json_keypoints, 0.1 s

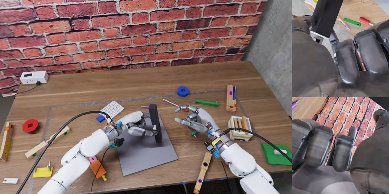R 478 -126 215, 24 97 -7, -93 25 26, 37, tips -60 -142 231, -56 -187 232, -26 -147 132, -5 -150 127, 11 -158 120. L 474 -45 141, -32 -76 -56, 94 -31 -13, 25, tips -71 151 216, -71 184 216, -34 149 120, -14 153 120, 4 157 115. Camera 41 66 873, 64 -10 -76, -15 -99 0
{"right": {"points": [449.6, -241.7, 223.7, 505.2, -132.7, 207.6, 451.6, -118.3, 222.6], "thumb": [-59.8, -141.8, 231.3], "index": [-56.5, -187.5, 231.5], "middle": [-26.2, -147.2, 132.4], "ring": [-5.1, -149.9, 127.1], "little": [11.4, -158.2, 120.4]}, "left": {"points": [512.8, 47.0, 208.4, 495.0, -51.5, 138.6, 453.0, -37.7, 144.2], "thumb": [-71.2, 151.3, 215.8], "index": [-70.9, 184.5, 216.3], "middle": [-33.8, 149.2, 119.5], "ring": [-14.3, 153.1, 119.5], "little": [3.8, 157.2, 114.6]}}

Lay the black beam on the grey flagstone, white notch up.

{"right": {"points": [449.2, -257.4, 233.9, 506.5, -149.1, 217.2, 450.5, -133.8, 232.2], "thumb": [-59.7, -142.0, 231.3], "index": [-56.3, -187.2, 231.5]}, "left": {"points": [515.2, 45.2, 213.2, 486.6, -43.5, 137.0, 468.0, -36.4, 138.3], "thumb": [-71.0, 151.4, 215.8], "index": [-70.8, 184.2, 216.3]}}
